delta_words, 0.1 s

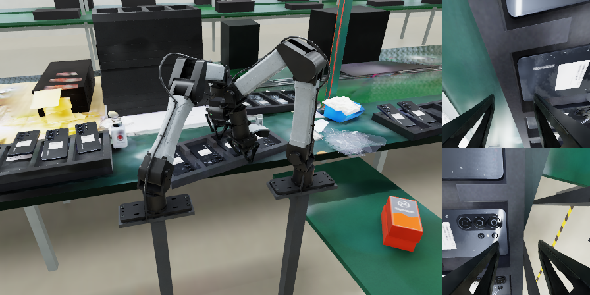R 83 612 989, 17 98 6, 52 -4 -85, 63. L -19 610 1161, -5 100 -2, 36 0 -93, 63. Camera 646, 0 50 86, 100 0 0

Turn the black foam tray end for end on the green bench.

R left 6 down 1 away 1 tipleft 1 close 1 L right 1 down 5 ccw 1 close 1
